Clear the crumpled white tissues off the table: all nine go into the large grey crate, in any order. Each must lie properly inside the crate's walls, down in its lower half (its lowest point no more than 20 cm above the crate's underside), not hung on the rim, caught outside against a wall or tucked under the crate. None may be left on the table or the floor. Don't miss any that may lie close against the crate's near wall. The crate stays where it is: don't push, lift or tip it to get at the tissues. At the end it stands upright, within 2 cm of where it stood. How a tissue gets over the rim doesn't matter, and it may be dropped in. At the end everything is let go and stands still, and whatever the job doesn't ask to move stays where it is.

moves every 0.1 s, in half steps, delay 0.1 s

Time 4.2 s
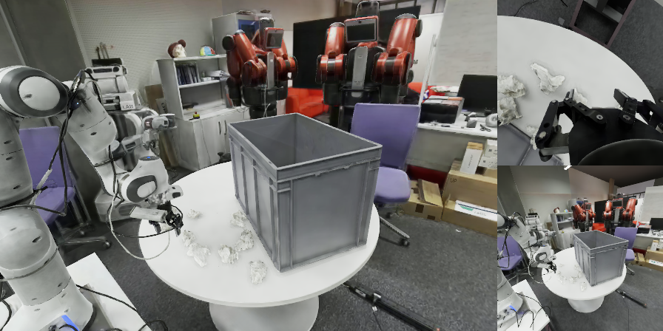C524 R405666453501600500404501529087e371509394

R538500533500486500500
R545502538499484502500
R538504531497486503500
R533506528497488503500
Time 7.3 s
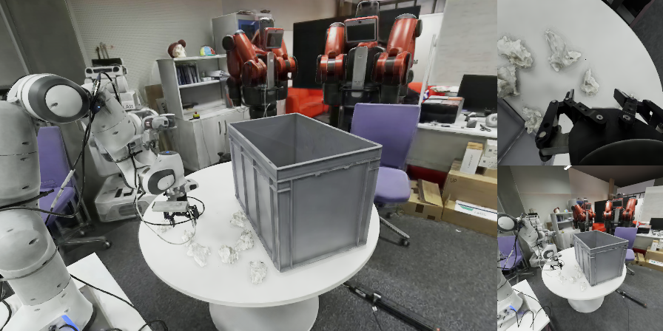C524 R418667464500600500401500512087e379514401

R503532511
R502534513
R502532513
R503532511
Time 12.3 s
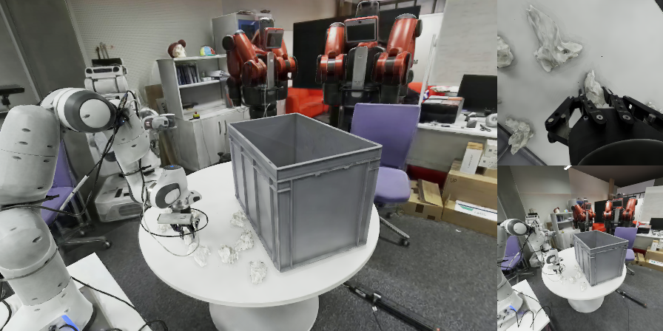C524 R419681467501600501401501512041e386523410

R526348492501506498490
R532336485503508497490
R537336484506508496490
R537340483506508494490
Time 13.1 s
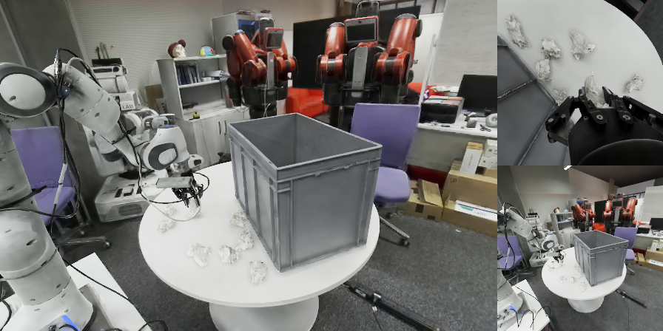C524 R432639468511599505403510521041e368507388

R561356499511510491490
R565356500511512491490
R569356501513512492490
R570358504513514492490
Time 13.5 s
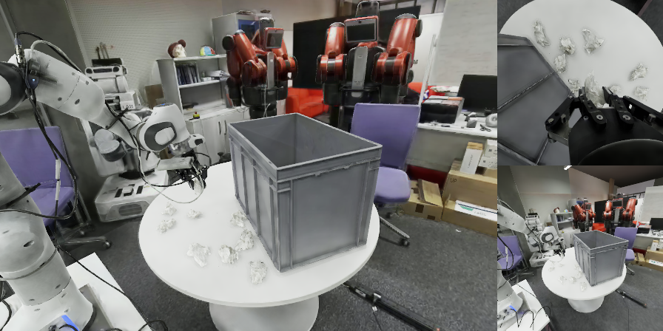C524 R442618468519598509405515527041e361504380

R572360504513514492490
R574362505513514492490
R580366505513514492490
R584368506515516492490
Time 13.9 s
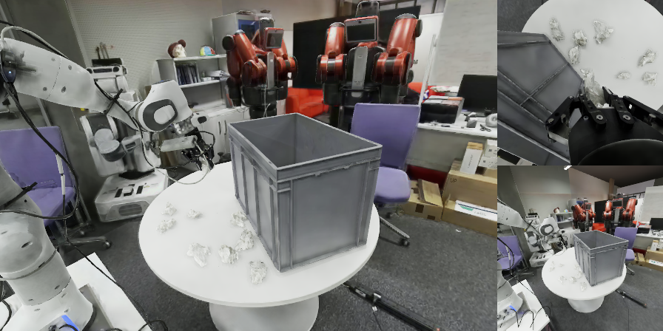C524 R453597469527595515409520535041e358504376

R592374507515516492490
R599378507513514492490
R606386509513512494490
R616396512513512494490
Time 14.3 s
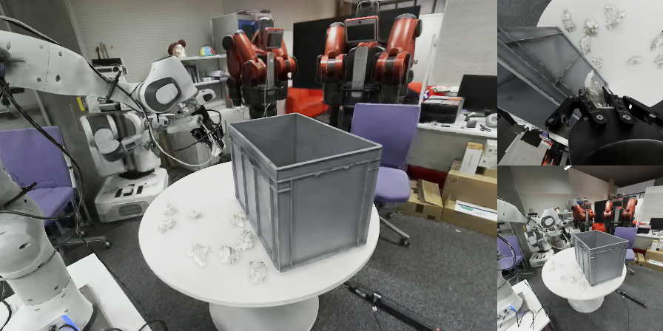C524 R466578469535592520413523544041e358504375

R616420519512510495490
R613442522509508499490
R608458524508506501490
R582474525506504502490
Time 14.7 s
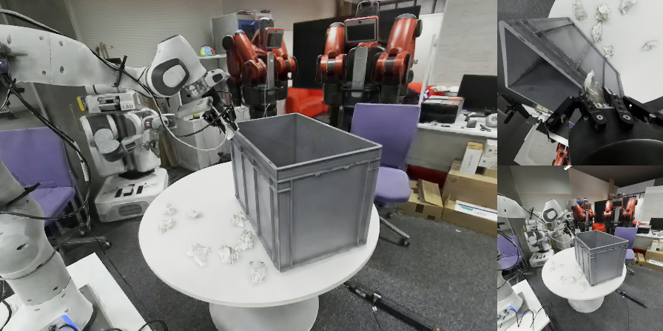C524 R481564468541588523418526551041e362504377

R582480525508502502490
R587480524508502502490
R598476521508502502490
R582482518506500502490
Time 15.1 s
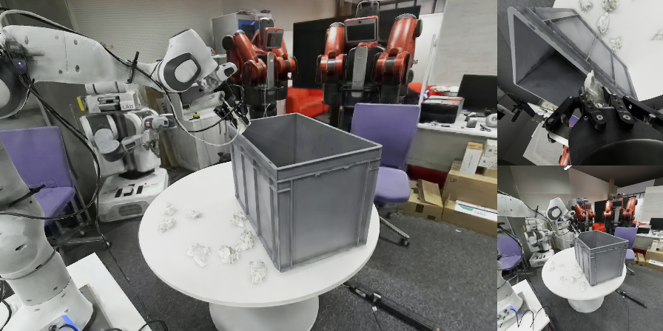C524 R492559470544586524420526554041e369506381

R588490520506498502490
R593498524506496502490
R602498522506496502490
R586500519506496502490
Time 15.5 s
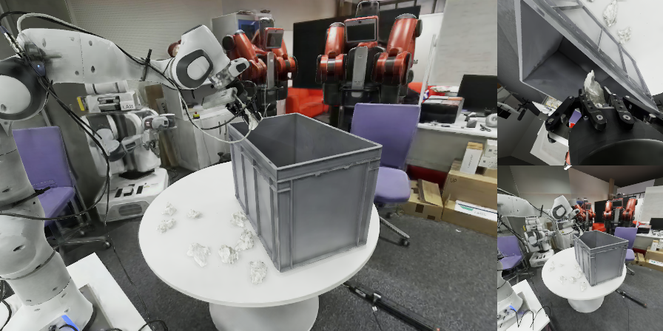C524 R503557470546585525422526558041e376508385

R582506520503496503490
R573510521503494503490
R569508520503494503490
R563508518503492503490
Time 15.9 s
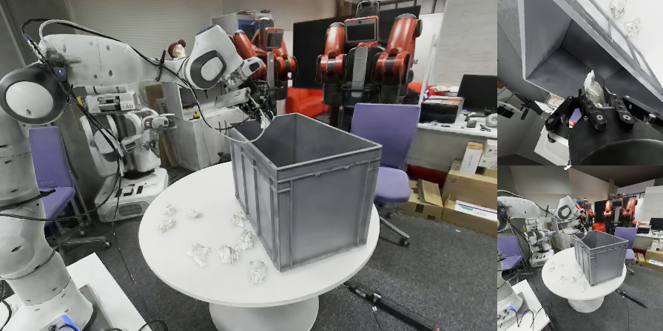C524 R513557471548584525424525559041e383512389

R551508517501492503490
R543508516501492504490
R537510514501492504490
R536508514501492504490
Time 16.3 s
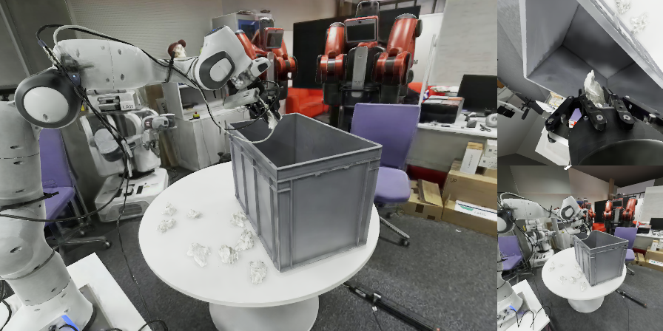C524 R519558472548584525424525560041e388515391

R534510513501492503490
R534510513501492503490
R532512512501492504490
R529510514501492504490
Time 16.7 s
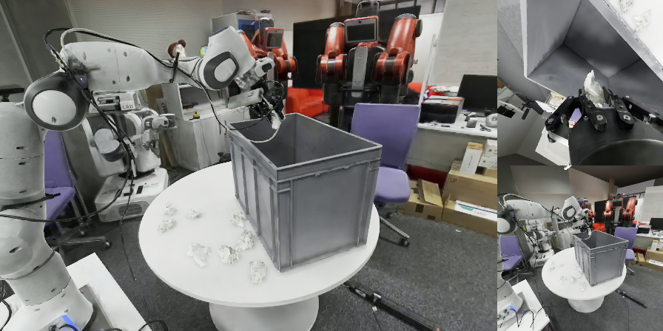C524 R523558472548584525424525560041e391517393

R524508512503492505490
R519508512503492503490
R513508511501492503490
R511506510501492503490
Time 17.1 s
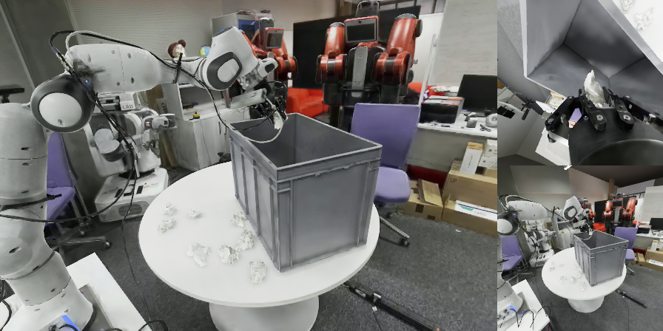C524 R524559473548584525424525560041e393518394

R511506510501492503490
R511506510501492503490
R510506507501492503490
R509506505
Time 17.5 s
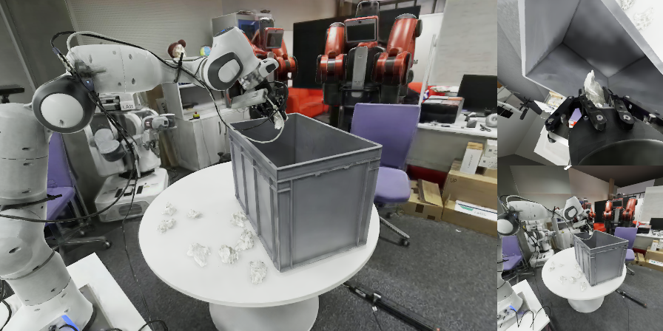C524 R525559473547584527423524559041e393519394

R505504504
hold
hold
R496498499
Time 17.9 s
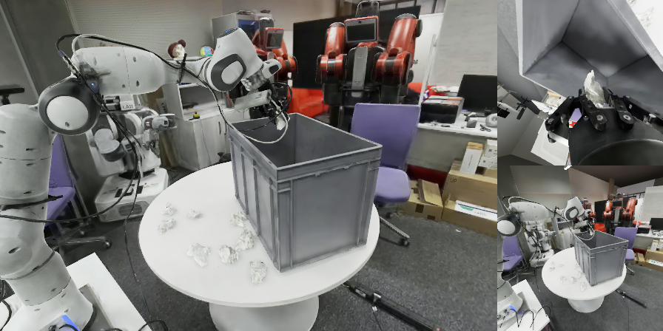C524 R526560474546584528421524557041e395520395

R496498499
hold
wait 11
R494500498500500500540
R494500498500500500540
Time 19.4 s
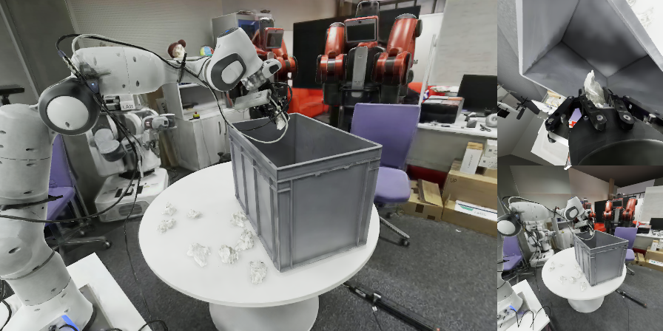C524 R526560474546584528421524557041e395520395

R490500499500500500540
R486502498499500502536
R465506497500500500523
R449508496500500500510
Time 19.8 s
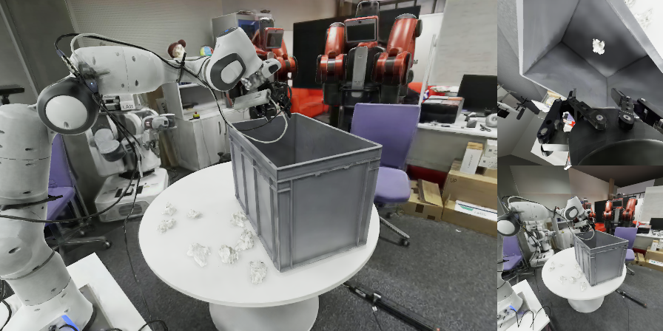C524 R526560474545585528421524557082e394519394

R423514496500502500500
R409516496500502500500
R401518493499504502500
R400524491499508502500
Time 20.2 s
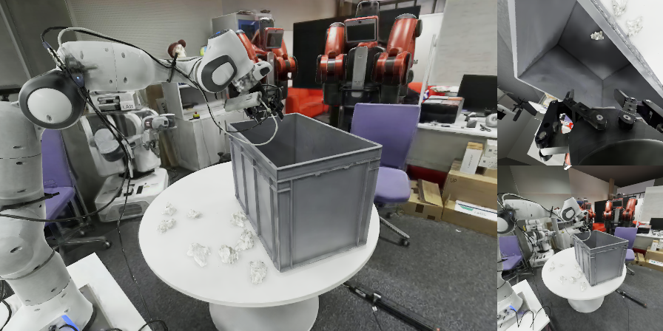C524 R516561474543586528420522556086e388515391

R401526489499508502500
R403530489497510501500
R427524491498508499500
R431524492498508499500
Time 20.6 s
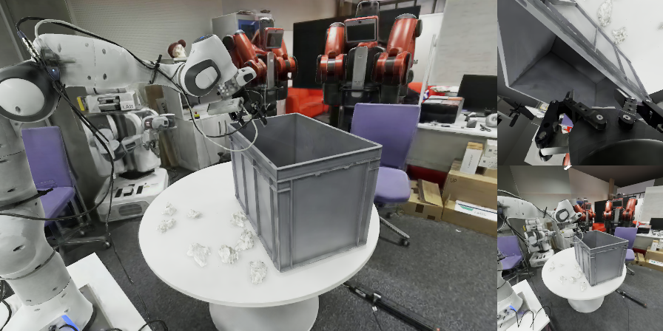C524 R501565473540588527420519556086e378509387

R430526494498510499500
R423532496496510499500
R438524497499510497500
R435526500498508499500
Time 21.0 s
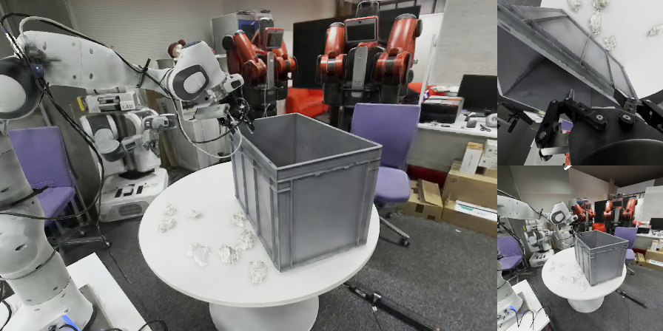C524 R490570473537589525420517558086e372507383

R434528497498510499500
R427532499497510501500
R443524501498510499500
R442526502498510499500
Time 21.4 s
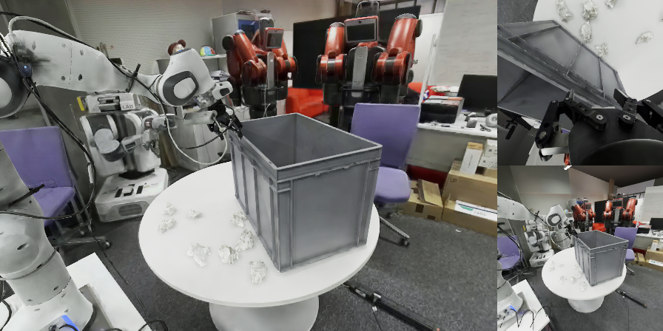C524 R478576473534591523421514559086e367505381

R441530502498510499500
R433536506497510501500
R448528504498508499500
R446528506498510499500
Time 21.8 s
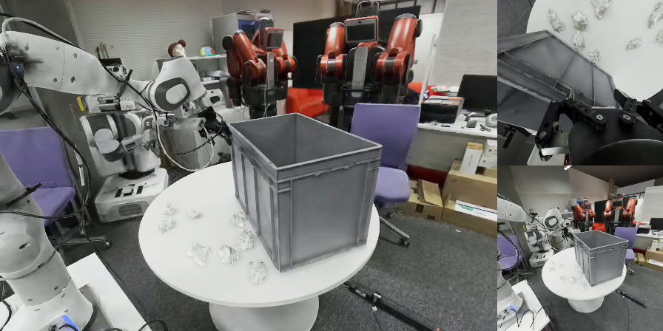C524 R468582474530593521422512561086e363504379

R444530505498510499500
R436538509498512499500
R451528507499510497500
R449530509498510499500
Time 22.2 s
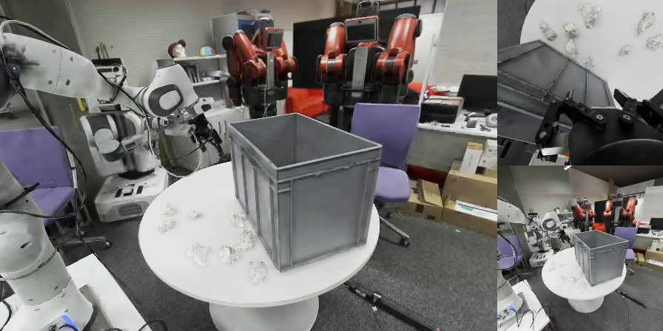C524 R458589475527595518423509563086e360504378

R449534509498510499500
R442540511497510501500
R455530511498510499500
R454532512498510499500
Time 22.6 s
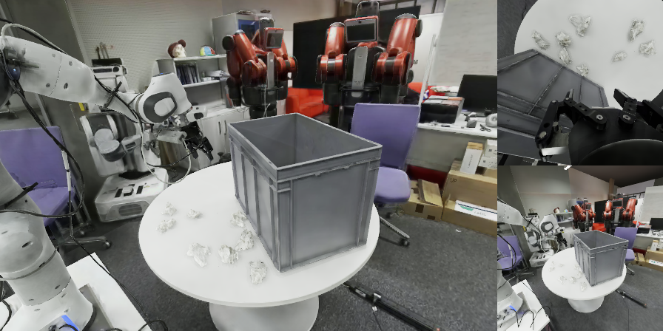C524 R448596476523596516424507565086e359504378

R451534514498510499500
R443542515498510499500
R457532516501508498500
R457536517501510498500
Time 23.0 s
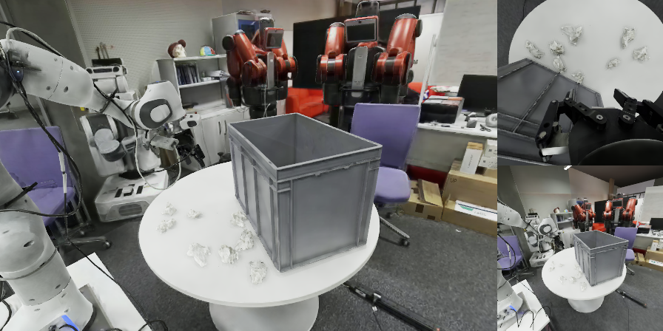C524 R439603477519597513426506567086e358504378

R455540517500510500500
R447548521499510502500
R459538523500508500500
R458542526499510502500
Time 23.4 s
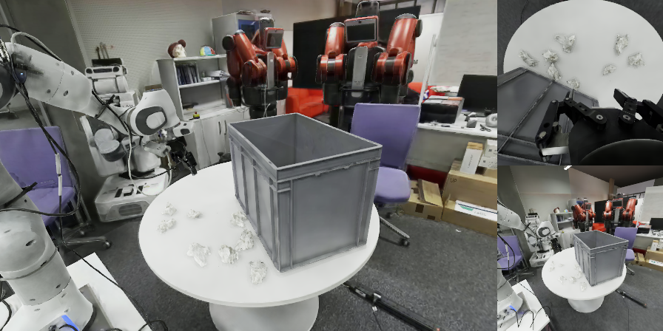C524 R430610478516598510428505569086e357504379

R457548530499510502500
R449558534499510504500
R462550534501508503500
R461554536501508503500
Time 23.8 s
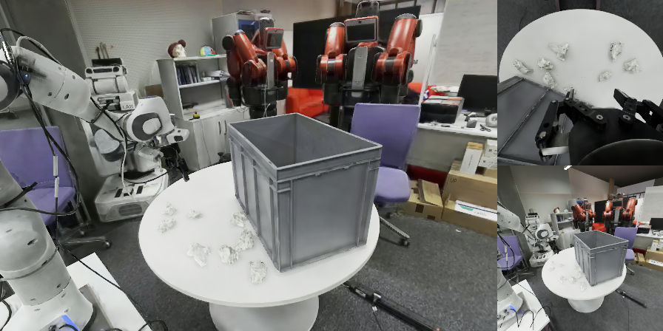C524 R421617479513599507430504571086e357504380

R459558537501510504500
R450564538501510504500
R460554538501510503500
R458556539501508503500
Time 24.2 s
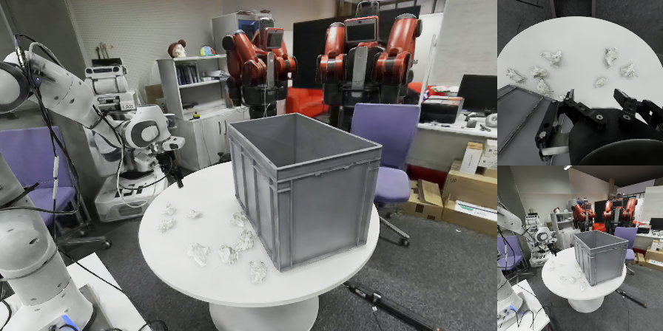C524 R413625480510599505431503573086e359505383

R456560538501508504500
R450568538501510504500
R461556536501508503500
R459560537501508503500
